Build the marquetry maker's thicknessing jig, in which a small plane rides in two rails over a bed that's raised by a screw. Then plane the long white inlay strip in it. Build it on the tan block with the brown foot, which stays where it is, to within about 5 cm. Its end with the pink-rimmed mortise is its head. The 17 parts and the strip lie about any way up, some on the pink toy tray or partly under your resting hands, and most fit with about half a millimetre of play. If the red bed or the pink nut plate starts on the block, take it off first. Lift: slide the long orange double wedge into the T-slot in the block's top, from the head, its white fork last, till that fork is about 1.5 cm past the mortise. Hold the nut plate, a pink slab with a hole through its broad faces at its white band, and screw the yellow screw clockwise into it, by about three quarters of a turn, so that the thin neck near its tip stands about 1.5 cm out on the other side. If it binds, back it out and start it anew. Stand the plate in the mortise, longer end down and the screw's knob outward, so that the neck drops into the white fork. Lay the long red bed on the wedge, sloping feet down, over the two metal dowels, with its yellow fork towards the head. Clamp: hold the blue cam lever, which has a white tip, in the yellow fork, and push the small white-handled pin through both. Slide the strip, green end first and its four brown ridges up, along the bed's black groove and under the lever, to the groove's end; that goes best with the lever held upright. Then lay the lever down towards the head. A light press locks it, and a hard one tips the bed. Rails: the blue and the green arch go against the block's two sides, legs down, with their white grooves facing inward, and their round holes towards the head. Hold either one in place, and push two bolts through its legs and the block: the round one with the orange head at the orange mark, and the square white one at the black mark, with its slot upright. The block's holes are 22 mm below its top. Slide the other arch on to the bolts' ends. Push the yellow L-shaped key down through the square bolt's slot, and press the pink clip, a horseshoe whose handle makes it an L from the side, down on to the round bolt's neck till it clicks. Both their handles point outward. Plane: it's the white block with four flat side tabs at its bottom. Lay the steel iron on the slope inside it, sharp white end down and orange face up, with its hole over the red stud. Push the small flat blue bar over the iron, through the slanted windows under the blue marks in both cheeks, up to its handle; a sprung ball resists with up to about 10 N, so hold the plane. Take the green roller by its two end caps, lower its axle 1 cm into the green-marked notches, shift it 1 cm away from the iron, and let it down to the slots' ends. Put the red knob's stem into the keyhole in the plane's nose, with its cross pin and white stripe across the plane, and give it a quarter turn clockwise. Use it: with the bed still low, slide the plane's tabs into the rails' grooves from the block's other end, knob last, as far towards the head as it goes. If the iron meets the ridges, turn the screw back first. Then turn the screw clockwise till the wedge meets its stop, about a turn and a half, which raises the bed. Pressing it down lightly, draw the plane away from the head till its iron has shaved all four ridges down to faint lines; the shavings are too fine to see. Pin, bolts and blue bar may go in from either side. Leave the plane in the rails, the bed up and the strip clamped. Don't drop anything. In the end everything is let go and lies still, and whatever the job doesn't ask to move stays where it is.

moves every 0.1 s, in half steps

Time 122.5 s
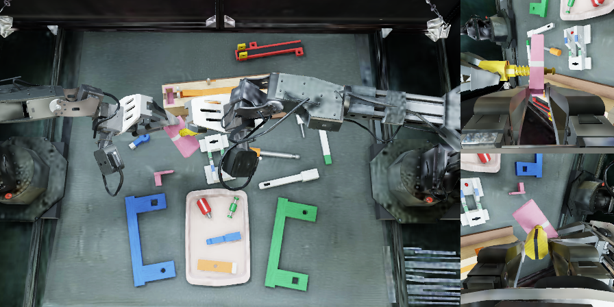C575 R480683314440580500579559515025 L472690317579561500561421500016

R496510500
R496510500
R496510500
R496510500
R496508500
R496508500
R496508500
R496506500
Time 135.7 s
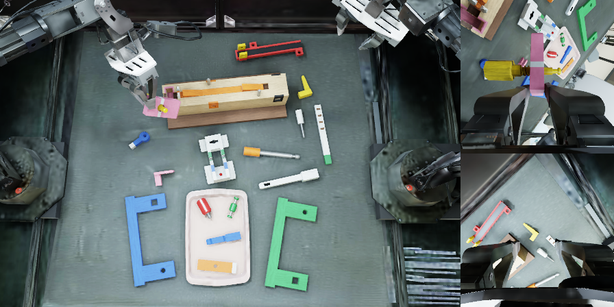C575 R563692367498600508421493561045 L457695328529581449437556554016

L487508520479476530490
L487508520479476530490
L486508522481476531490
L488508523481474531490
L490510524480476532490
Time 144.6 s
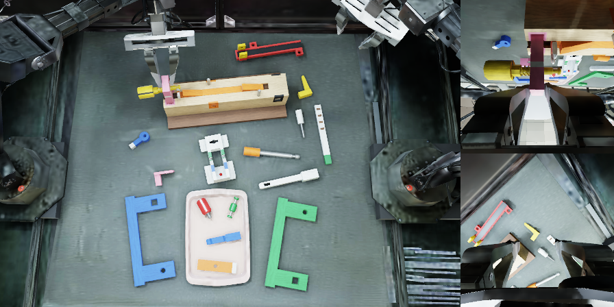C575 R562691367498600509421493561045 L462712347507568427401498489016

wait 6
L500504500
L500510500
L500514500
L500514500
L500516500
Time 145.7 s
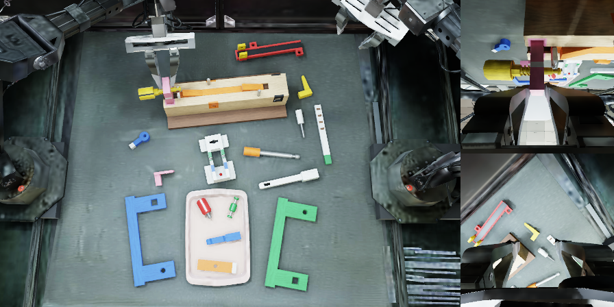C575 R562691367498600509421493561045 L462715347507568427401498489016

L500516500
L499516502
L499516502
L499508502
hold
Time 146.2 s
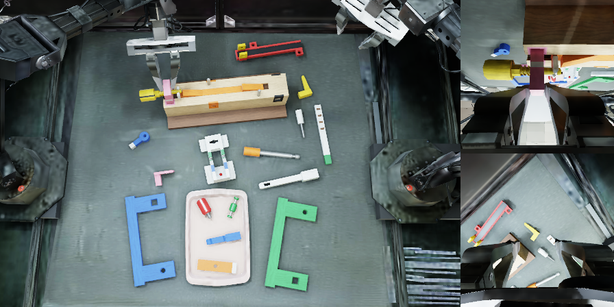C575 R562691367498600509421493561045 L462717347507568427401498489016

hold
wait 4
L500502500500500500515
L500502500500502500515
L500502500500500500512
hold
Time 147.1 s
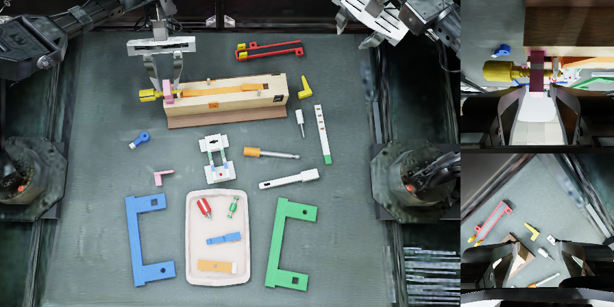C575 R562691367498600509421493561045 L462718347507568427401498490029

L500496500
L500496500
L500496500
R485504505499510502500 L499474509
R469506509496522502500 L498452515
R456518518494528501500 L490434527508498498500
R451528522494526501500 L481426535515496498500
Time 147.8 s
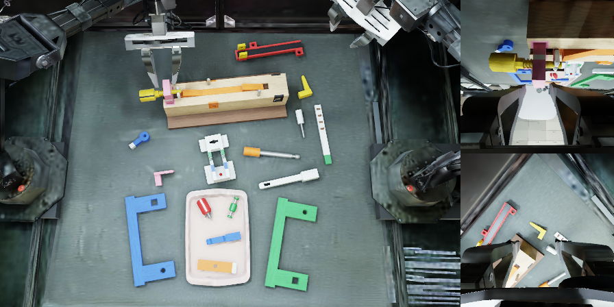C575 R558692369498600508429493571045 L461713348505568427401497490029

R451534526494524501500 L466424540528492496500
R451538526494524501500 L454428540536490499500
R453542527494524501500 L447438536539488501500
R453542527494524501500 L445448532537488501500
R455542524496522500500 L444454529537488501500
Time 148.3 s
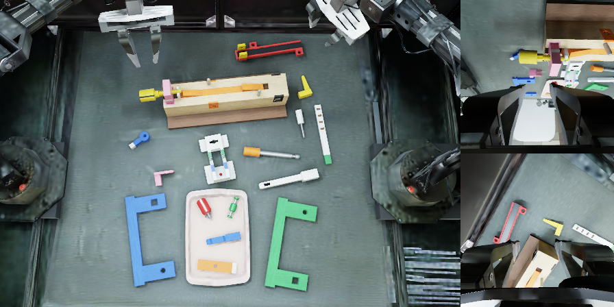C575 R548701375498600505444495583045 L451702356508583445401500485029

R460540520496520500500 L443458528537488501500
R466534517497516501500 L448464524534490502500
R473528514497512501500 L451470522529490502500
R475526513497512501500 L459476517525492501500
R475526510498512499500 L466480514521494501500
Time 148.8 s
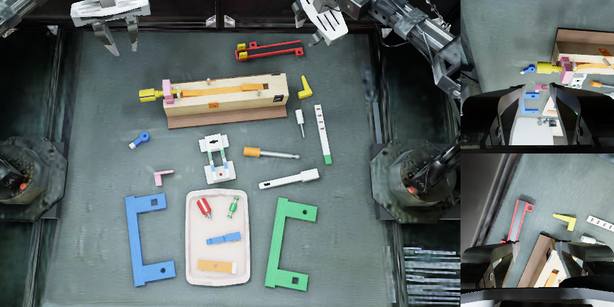C575 R541707378499600503454496588045 L441697360509593464402502480029

R475528510498512499500 L471482513516494501500
R476526509498510499500 L472484511516494501500
R478528510500510500500 L471484513516494501500
R478528510498512499500 L472484511518494502500
R477528511497512501500 L471486513518494502500
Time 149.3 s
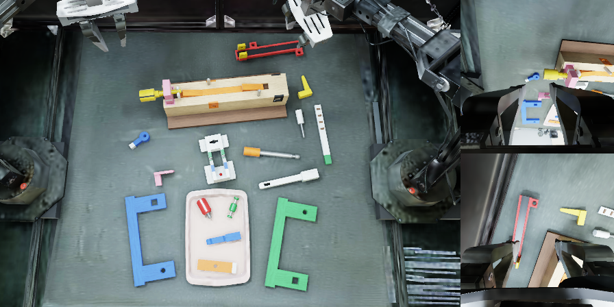C575 R536713380499600502461497592045 L436695361509596475403503478029

R477528511497512501500 L472486511516494501500
R477528511500512500500 L469488512516494501500
R478528510500510500500 L469488512516494501500
R476530509498510499500 L471488513516494501500
R478530510498510499500 L471490513516496501500
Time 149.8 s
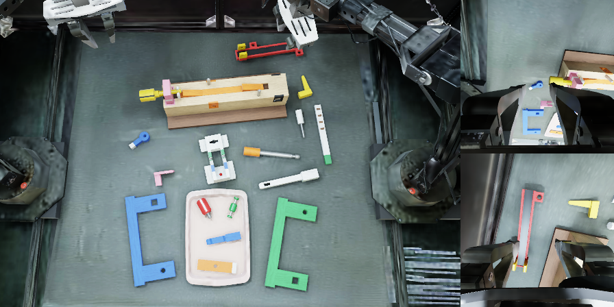C575 R531720382500600501468499595045 L430693363508598485403504475029

R478532510498512499500 L472492511515496502500
R478532510500512500500 L471492513517496503500
R478530510499510502500 L470492510517496503500
R480528509499510502500 L470492510516496501500
R480526509500510500500 L472494511516496501500
